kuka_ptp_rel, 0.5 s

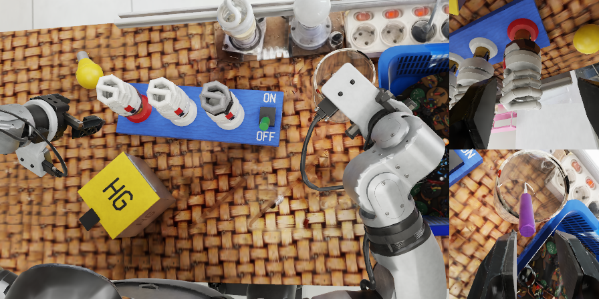R joints -39 -71 0 -13 -3 67 79, 314 -274 180, 50 16 -85, 67 -69 27, 30. L joints -115 79 -89 1 65 -72 -6, 309 169 162, 35 -20 -92, 49 87 0, 68. Camera 145 -202 853, 15 19 -97, 4 -98 -18

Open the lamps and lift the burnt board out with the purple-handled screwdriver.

R: PTP_REL {A1 0.66, A2 1.98, A3 2.34, A4 2.27, A5 2.98, A6 -2.61, A7 -5.82}
R: GRIP(29.3)
L: PTP_REL {A1 -4.36, A2 -3.31, A3 1.84, A4 3.70, A5 1.33, A6 -4.79, A7 4.71}
L: GRIP(69.4)
